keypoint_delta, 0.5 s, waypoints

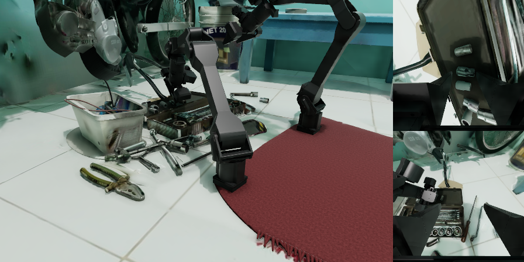R 142 120 1156, -56 66 50, 67 1 74, 86. L -94 341 1128, -13 91 39, 43 41 -81, 47. Camera 409, 0 40 92, 100 0 0

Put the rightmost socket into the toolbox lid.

R500500500500500500500500500 L506476491500501504495493509
